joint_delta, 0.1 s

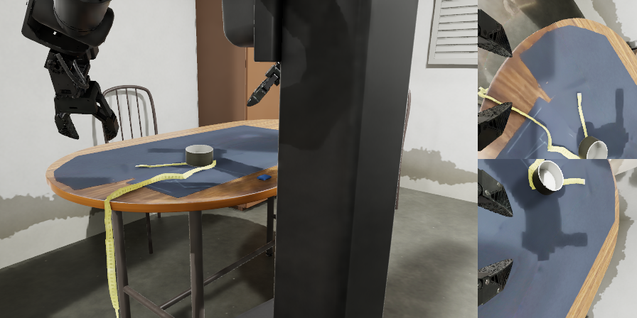R joints 17 -22 -12 -117 20 33 65, 381 -280 173, 45 48 -75, 76 -64 5, 65. L joints 54 29 18 -135 4 36 -29, 239 305 141, 52 -29 -80, -56 -83 -6, 68. Camera -678 561 329, 77 -58 -25, -60 -80 0

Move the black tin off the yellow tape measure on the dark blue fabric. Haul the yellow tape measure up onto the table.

R459485613489556542509485 L466563448500472554487485
